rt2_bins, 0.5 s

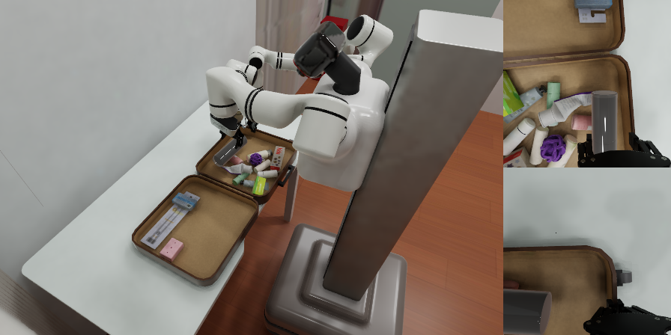R 359 -265 51, 1 0 -100, -7 -100 0, 6. L 368 -68 136, 24 -13 -96, 95 -16 26, 59. Camera -72 711 894, 29 -64 -71, -91 -42 0

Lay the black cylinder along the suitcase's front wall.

0 128 128 128 128 128 128 255 128 117 130 126 127 127 7
